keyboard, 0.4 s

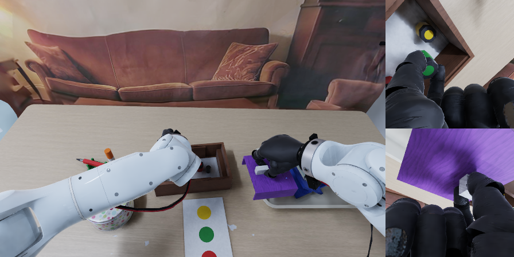R 186 517 333, -49 86 -14, 15 -7 -99, 12, tips 13 -136 185, 8 -159 187, -6 -136 119, 4 -134 105, 26 -135 103. L -73 600 421, 1 100 -9, -10 9 99, 22, tips 18 135 190, 20 169 187, -1 143 106, 14 142 90, 39 133 86. Camera 686, -1 73 69, 100 1 0

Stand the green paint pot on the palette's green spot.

R> x12 L> d2 r15 s2 x22
